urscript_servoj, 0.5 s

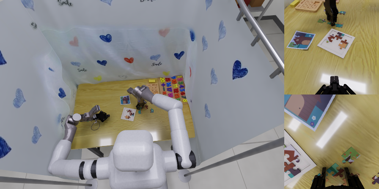R joints 89 2 -127 -50 119 60 -5, 510 -51 13, 2 1 -100, 61 -79 0, 40. L joints -18 57 32 -83 -29 2 -61, 433 215 64, 22 -81 -54, -97 -26 -1, 0. Camera -107 -37 1302, 50 -3 -87, -9 -100 -2
servoj([1.5554, 0.0409, -2.2170, -0.8694, 2.0789, 1.0454, -0.0911]) # right
rq_move(109) # right
servoj([-0.3177, 0.9964, 0.5550, -1.4513, -0.5099, 0.0347, -1.0703]) # left
rq_move(255) # left

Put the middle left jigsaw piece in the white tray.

servoj([1.5908, 0.0440, -2.1978, -0.9047, 2.1519, 1.0697, -0.1559]) # right
rq_move(131) # right
